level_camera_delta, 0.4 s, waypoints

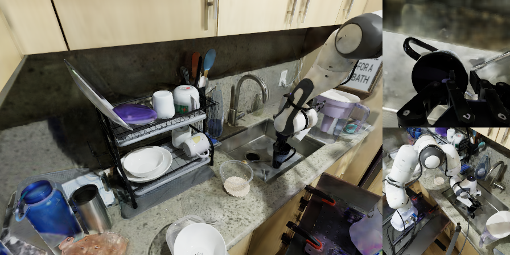R 476 659 818, 9 99 8, -73 12 -68, 31. Camera 803, -1 52 85, 100 2 0

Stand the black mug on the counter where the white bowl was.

R500500500500500500469
